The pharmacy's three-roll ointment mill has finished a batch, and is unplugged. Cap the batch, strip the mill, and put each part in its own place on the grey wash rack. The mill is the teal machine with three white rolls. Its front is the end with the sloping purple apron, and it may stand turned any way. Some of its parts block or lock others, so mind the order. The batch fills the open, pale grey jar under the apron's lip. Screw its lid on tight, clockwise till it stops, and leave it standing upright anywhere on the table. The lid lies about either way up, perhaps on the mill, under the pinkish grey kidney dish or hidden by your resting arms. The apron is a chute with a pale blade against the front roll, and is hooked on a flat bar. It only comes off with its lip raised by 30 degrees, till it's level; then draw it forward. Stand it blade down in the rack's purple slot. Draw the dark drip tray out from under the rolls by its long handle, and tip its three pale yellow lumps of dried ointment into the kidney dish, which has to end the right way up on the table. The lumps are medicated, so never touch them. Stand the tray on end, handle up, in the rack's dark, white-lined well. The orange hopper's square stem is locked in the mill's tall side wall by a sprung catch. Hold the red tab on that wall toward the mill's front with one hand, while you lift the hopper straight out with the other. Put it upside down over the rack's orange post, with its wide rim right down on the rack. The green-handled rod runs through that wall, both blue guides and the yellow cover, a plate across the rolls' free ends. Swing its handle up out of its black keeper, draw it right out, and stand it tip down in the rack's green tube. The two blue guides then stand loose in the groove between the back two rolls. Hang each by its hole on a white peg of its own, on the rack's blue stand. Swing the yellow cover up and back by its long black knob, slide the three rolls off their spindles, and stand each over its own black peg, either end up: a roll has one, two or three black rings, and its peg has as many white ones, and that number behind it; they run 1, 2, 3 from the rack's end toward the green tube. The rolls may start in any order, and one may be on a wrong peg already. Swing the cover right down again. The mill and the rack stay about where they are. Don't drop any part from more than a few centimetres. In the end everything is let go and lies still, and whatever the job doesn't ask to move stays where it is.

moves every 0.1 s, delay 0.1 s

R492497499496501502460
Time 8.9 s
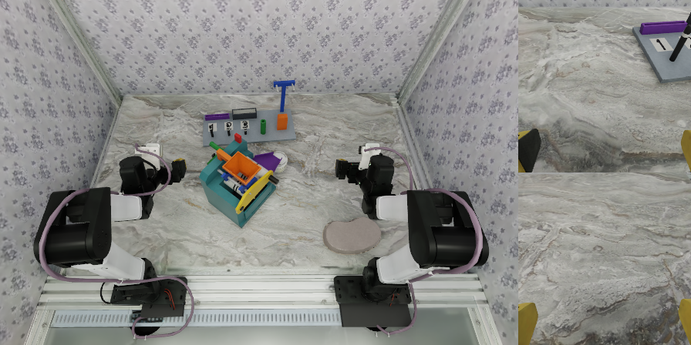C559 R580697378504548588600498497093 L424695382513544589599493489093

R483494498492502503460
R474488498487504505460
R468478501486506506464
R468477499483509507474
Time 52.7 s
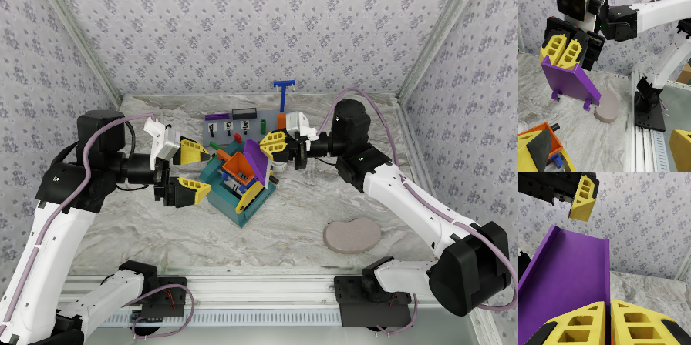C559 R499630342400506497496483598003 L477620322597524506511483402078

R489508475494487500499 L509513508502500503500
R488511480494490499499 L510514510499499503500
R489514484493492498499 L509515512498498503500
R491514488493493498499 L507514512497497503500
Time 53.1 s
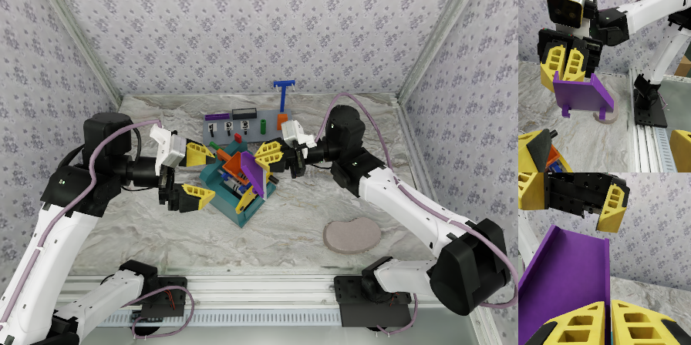C559 R497631337401504487487484598003 L478620322597524504508488401078

R492512490494494498499 L506513512496497503500
R492512491494495498499 L506514511495497504500
R492512490494495498499 L507514511495497504500
R492512490494495498499 L507515512495497504500
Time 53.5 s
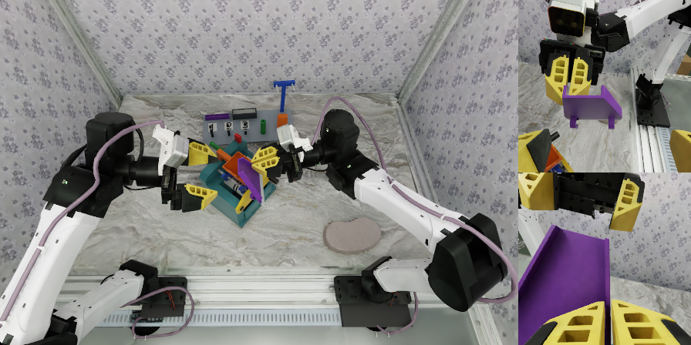C559 R495632334402503482482487597003 L479621322597524505507489401078

R494510492495496498499 L506514512494497503500
R495509495496497497499 L505514512494497503500
R496508496496498497499 L505514512494497503500
R496508497496499497499 L505514511494497503500
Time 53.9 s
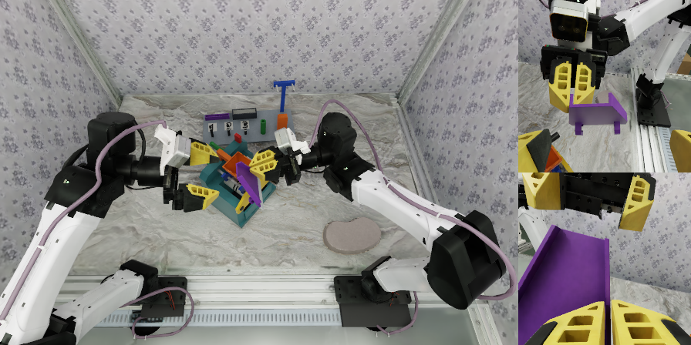C559 R494633333402502479479487597003 L480621322597525505507490401078

R496508497496499497499 L505514511494497503500
R496508497496499497499 L503512509495497503500
R497507498496499497499 L501507507497498502500
R498507500496500497499 L501504503
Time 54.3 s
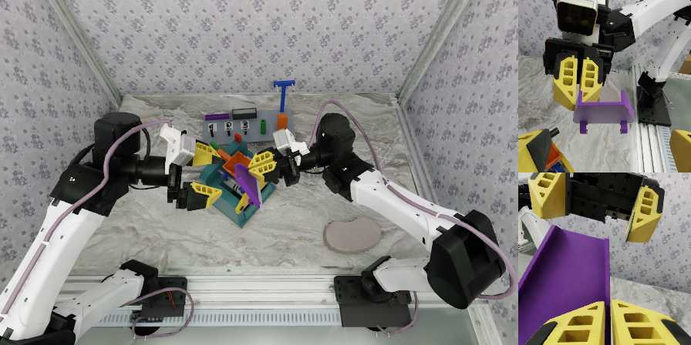C559 R493634332403503478478489597003 L481624325596528506510485402078

R499505501497500498499 L500501500
R500502501
L500498498
L500498498
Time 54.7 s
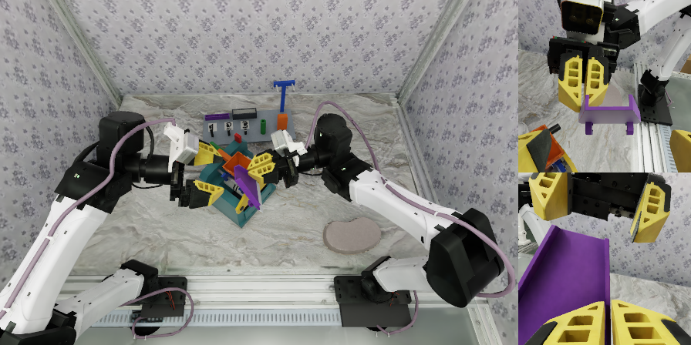C559 R493635332403504478477492597003 L481625325596528506511484402078

L500498498
L500498498
L500498498
L499498498
L499498499
L500499499
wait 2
L502499500
L504499500
L506500500500500499500
L507501502
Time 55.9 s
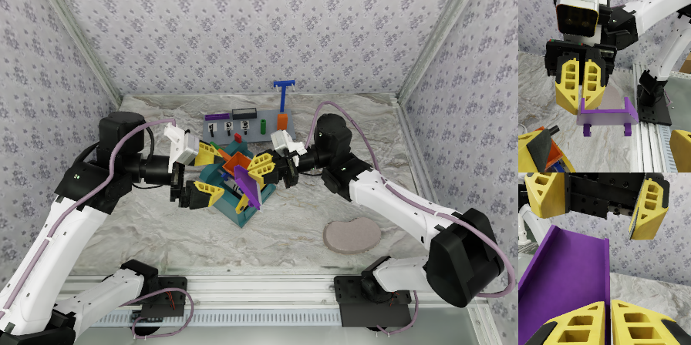C559 R493636332403504478477493597003 L482624324596528505509485402078

L508503504
L508504505
L509504506
L508504506
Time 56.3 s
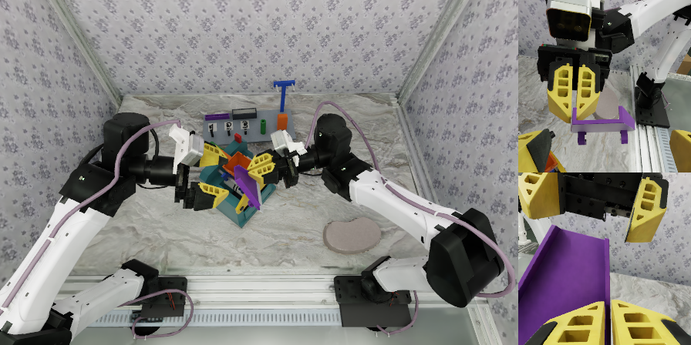C559 R493636332403504478477493597003 L484624324596527504508485401078

L509504507
L509505507499498500500
L510506508
L510507509
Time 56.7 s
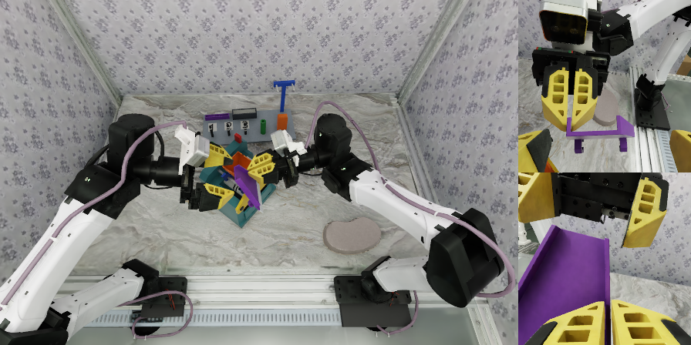C559 R493635332403504478477492597003 L487625323596526503507485401078

L508506509499497500500
L508507510498497500500
L509507510498497501500
L508506509499497501500
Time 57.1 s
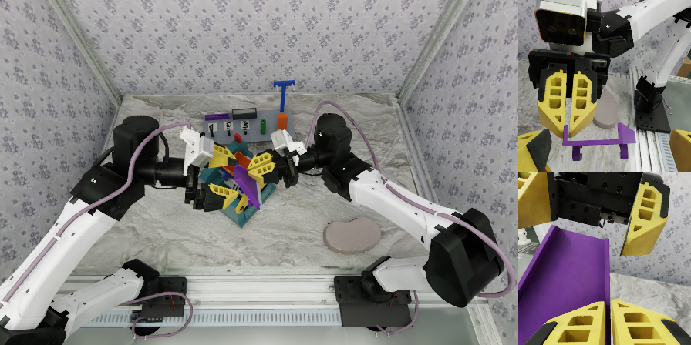C559 R493635332403504478477492597003 L489625323597525503507485401078

L509507509499497501500
L509507509499497501500
L508507509498498501500
L506507510498497501500
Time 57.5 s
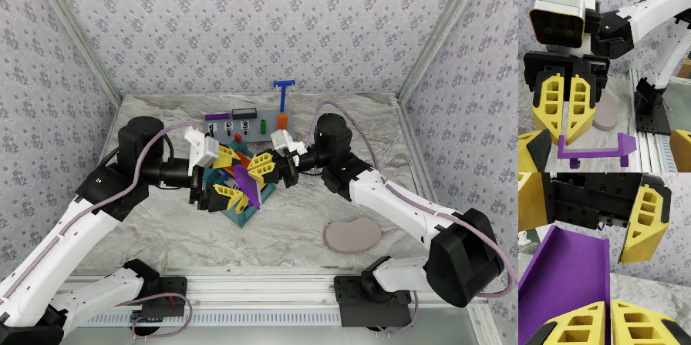C559 R493635332403504478477492597003 L491625323597525503507485401078

L503506509499497501500
L503506508
L502506507
L502506507
